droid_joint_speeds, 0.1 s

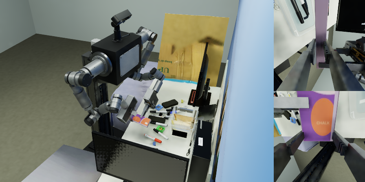R joints 102 -103 -84 -124 25 134 15, 278 -122 193, 0 53 -85, 0 -85 -53, 51. L joints -76 -115 138 -117 -16 86 -43, 325 -94 196, 0 -85 -53, 2 -53 85, 14. Torso joints 666. Base. Camera 981 -1210 1285, -44 70 -56, 85 53 0

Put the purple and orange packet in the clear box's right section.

[0.01, 0.00, 0.00, -0.01, 0.00, 0.00, -0.02, 0.21, 0.00, 0.00, 0.00, 0.00, 0.00, 0.00, -0.01, 1.00, 0.000, 0.000, 0.000, 0.00]
